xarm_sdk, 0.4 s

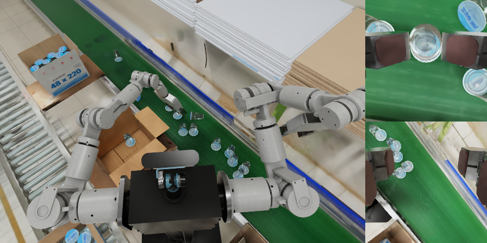R 260 -511 439, 30 -1 -95, -3 -100 0, 101. L 693 -30 72, 25 -23 -94, -70 -71 -1, 8. Camera -196 -26 1313, 54 -2 -84, -7 -100 -2
right.set_servo_cartesian([260.4, -510.7, 439.4, 179.8, -17.7, -1.7])
right.set_gripper_position(850)
left.set_servo_cartesian([693.5, -30.2, 71.6, -179.4, -19.9, -44.7])
left.set_gripper_position(69)

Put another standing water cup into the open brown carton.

right.set_servo_cartesian([260.3, -510.9, 439.3, 179.9, -17.7, -1.8])
left.set_servo_cartesian([658.6, 41.9, 215.9, -181.3, -18.7, -49.6])
left.set_gripper_position(0)
